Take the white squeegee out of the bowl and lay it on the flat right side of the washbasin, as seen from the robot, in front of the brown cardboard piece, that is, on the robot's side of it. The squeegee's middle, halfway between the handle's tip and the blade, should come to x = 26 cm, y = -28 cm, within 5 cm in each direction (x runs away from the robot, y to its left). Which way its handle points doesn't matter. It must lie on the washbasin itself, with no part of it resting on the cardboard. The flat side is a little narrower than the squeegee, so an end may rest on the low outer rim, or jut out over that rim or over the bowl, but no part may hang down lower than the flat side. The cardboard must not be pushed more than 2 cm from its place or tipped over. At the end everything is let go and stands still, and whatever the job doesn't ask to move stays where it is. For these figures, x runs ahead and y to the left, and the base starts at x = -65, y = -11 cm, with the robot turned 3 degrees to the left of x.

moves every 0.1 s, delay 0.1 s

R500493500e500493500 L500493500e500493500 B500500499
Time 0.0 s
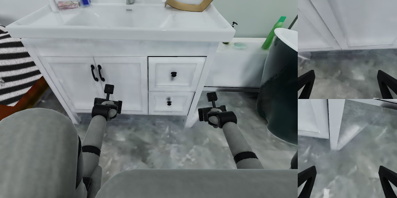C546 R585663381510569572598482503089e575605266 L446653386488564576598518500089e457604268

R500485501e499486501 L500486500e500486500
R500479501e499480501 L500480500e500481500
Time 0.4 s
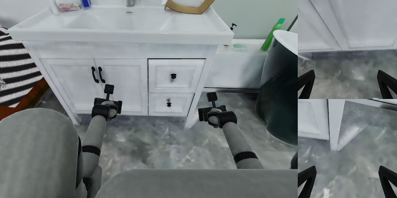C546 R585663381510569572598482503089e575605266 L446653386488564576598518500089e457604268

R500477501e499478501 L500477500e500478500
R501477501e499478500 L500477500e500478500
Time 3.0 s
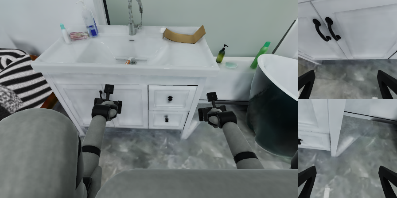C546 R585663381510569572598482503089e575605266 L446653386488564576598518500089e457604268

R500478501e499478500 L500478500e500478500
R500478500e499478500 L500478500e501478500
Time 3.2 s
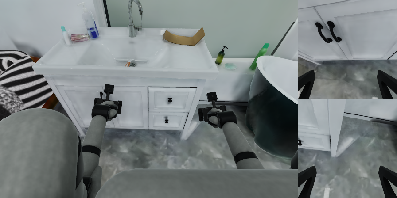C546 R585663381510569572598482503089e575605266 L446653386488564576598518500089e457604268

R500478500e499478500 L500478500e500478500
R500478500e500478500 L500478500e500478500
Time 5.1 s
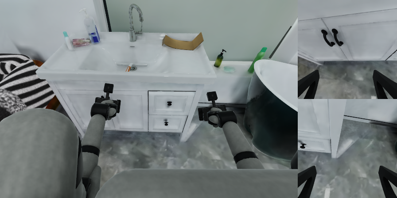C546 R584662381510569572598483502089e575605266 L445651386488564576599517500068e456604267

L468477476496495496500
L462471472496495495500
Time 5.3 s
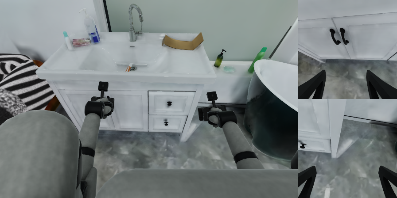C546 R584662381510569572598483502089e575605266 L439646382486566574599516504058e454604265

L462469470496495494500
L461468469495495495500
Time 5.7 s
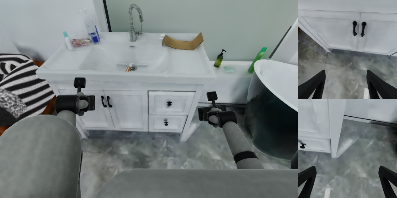C546 R584662381510569572598483502089e575605266 L422633370484571568599509513059e447603259

L462467471496495494500
L465469473496495495500
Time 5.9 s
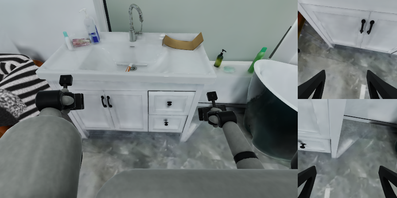C546 R584662381510569572598483502089e575605266 L413626363484574565598506518059e444602258

L467470476496496495500
L478477484498498496500
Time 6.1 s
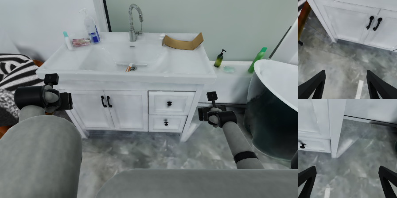C546 R584662381510569572598483502089e575605266 L407622358484576562598504521059e441601257

L484482490499498498500
L497493496
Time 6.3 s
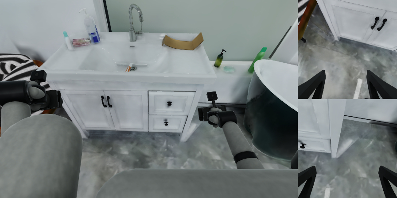C546 R584662381510569572598483502089e575605266 L400615354483578561597502524059e438598257

L501498499
hold
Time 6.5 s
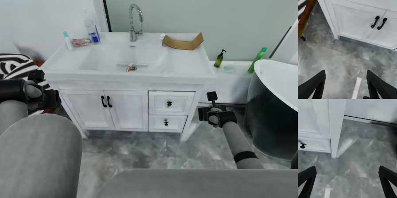C546 R584662381510569572598483502089e575605266 L400615353484578560597501525059e437597257

hold
L501499501
hold
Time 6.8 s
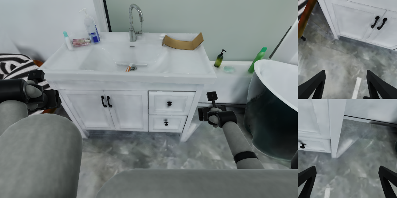C546 R584662381510569572598483502089e575605266 L400615353484578560597501524059e437597257

hold
hold
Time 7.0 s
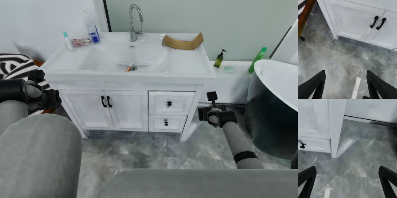C546 R584662381510569572598483502089e575605266 L400615353485578560597501524059e437597257

B505498497
B510497494
B514496492
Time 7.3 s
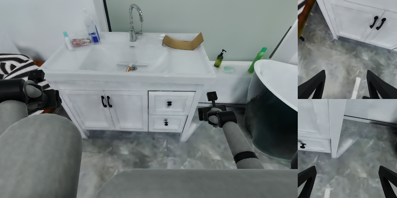C546 R584662381510569572598483502089e575605266 L400615353485578560597500524059e437597257

B518495491
B519495491
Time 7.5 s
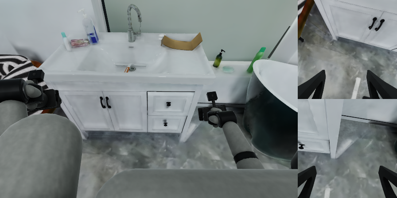C546 R584662381510569572598483502089e575605266 L400615353485578560597500524059e437597257

B519494490
B519494490
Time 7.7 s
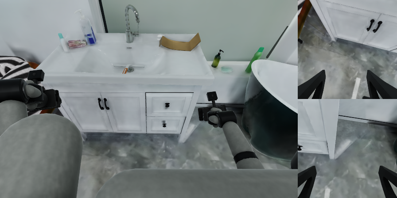C546 R584662381510569572598483502089e575605266 L400615353485578560597500524059e437597257

B518494490
B518494491
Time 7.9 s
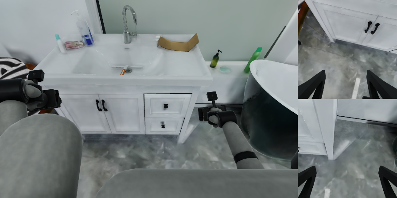C546 R584662381510569572598483502089e575605266 L400615353485578560597500524059e437597257

B518495491
B519495491
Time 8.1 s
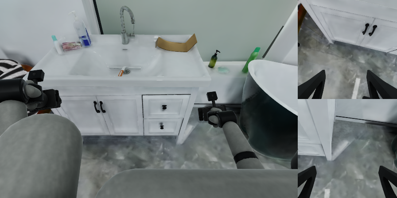C546 R584662381510569572598483502089e575605266 L400615353485578560597500524059e437597257

B519495491
B519494491
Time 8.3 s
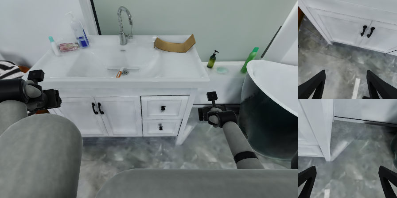C546 R584662381510569572598483502089e575605266 L400615353485578560597500524059e437597257

B519494491
B519494490
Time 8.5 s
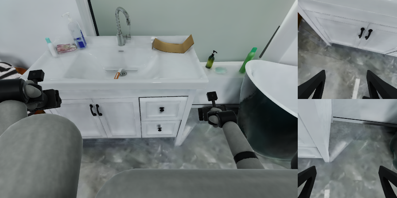C546 R584662381510569572598483502089e575605266 L400615353485578560597500524059e437597257

B519494490
B519495491
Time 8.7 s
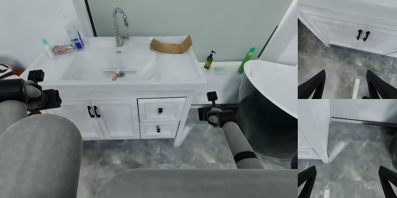C546 R584662381510569572598483502089e575605266 L400615353485578560597500524059e437597257

B518495491
B518495491
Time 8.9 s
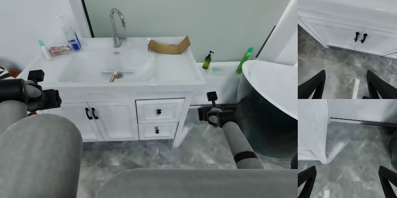C546 R584662381510569572598483502089e575605266 L400615353485578560597500524059e437597257

B518494490
B519494490
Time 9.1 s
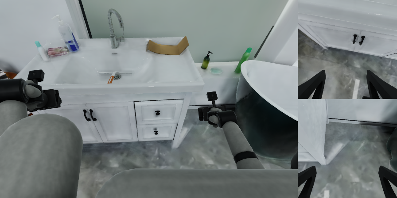C546 R584662381510569572598483502089e575605266 L400615353485578560597500524059e437597257

B519494491
B519495491
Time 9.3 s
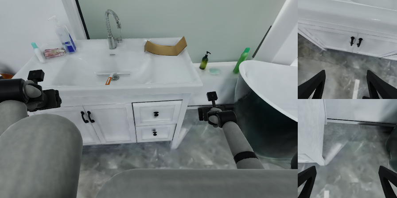C546 R584662381510569572598483502089e575605266 L400615353485578560597500524059e437597257

B519495491
B519495490
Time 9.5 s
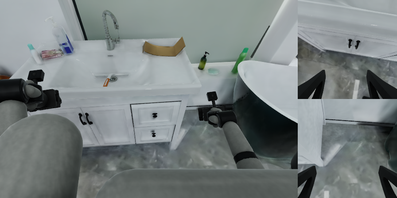C546 R584662381510569572598483502089e575605266 L400615353485578560597500524059e437597257

B519494490
B519494491
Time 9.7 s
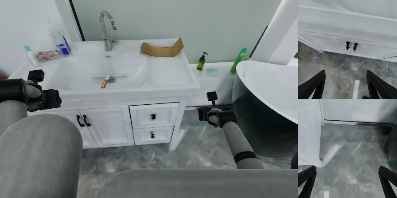C546 R584662381510569572598483502089e575605266 L400615353485578560597500524059e437597257

B518494491
B518495491
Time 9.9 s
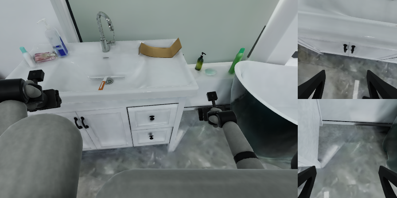C546 R584662381510569572598483502089e575605266 L400615353485578560597500524059e437597257

B518495491
B519495490
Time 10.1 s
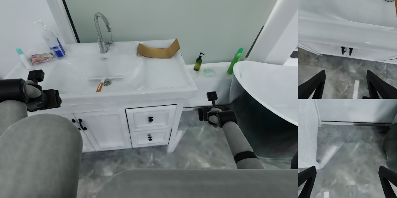C546 R584662381510569572598483502089e575605266 L400615353485578560597500524059e437597257

B519495490
B519494491
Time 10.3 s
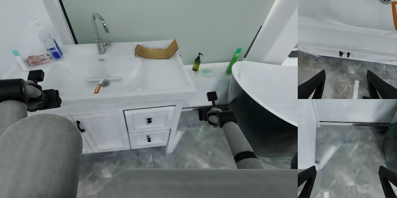C546 R584662381510569572598483502089e575605266 L400615353485578560597500524059e437597257

B519494491
B519494491
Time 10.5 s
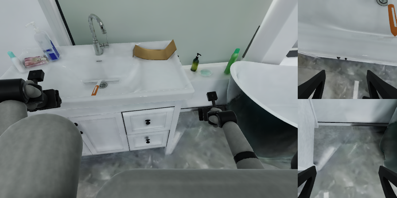C546 R584662381510569572598483502089e575605266 L400615353485578560597500524059e437597257

B519495491
B519495490
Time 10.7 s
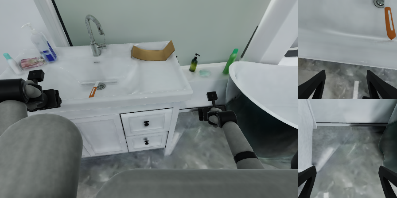C546 R584662381510569572598483502089e575605266 L400615353485578560597500524059e437597257

B518495491
B518495491
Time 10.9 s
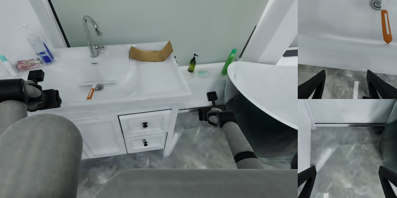C546 R584662381510569572598483502089e575605266 L400615353485578560597500524059e437597257

B518495491
B519495491
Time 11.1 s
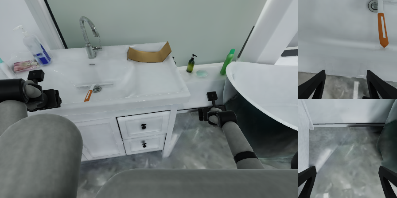C546 R584662381510569572598483502089e575605266 L400615353485578560597500524059e437597257

B519494490
B519494490
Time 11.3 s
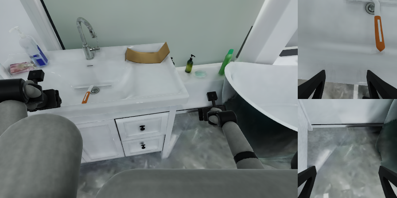C546 R584662381510569572598483502089e575605266 L400615353485578560597500524059e437597257

B519494490
B519495491
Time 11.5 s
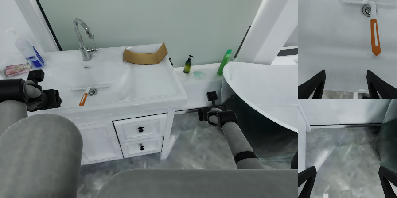C546 R584662381510569572598483502089e575605266 L400615353485578560597500524059e437597257

B519495491
B519495491
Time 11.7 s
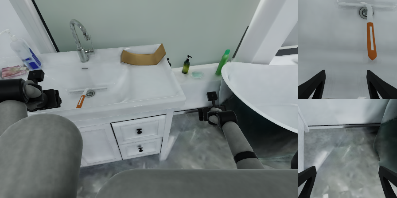C546 R584662381510569572598483502089e575605266 L400615353485578560597500524059e437597257

B519495491
B518495491
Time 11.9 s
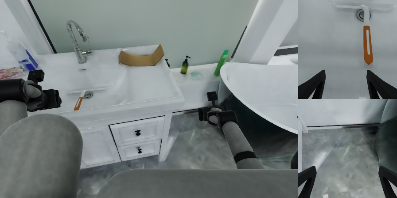C546 R584662381510569572598483502089e575605266 L400615353485578560597500524059e437597257

B518495490
B518494490
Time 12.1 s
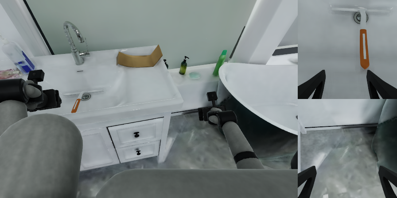C546 R584662381510569572598483502089e575605266 L400615353485578560597500524059e437597257

B519494491
B519494491
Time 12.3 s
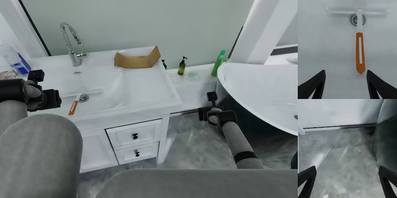C546 R584662381510569572598483502089e575605266 L400615353485578560597500524059e437597257

B519495491
B519495491
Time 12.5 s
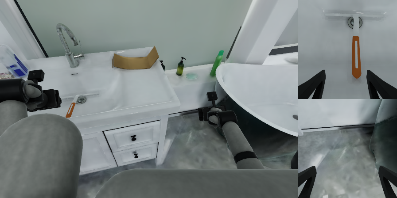C546 R584662381510569572598483502089e575605266 L400615353485578560597500524059e437597257

B519495491
B514496493
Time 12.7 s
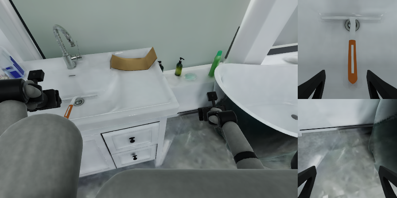C546 R584662381510569572598483502089e575605266 L400615353485578560597500524059e437597257

B509497496
hold
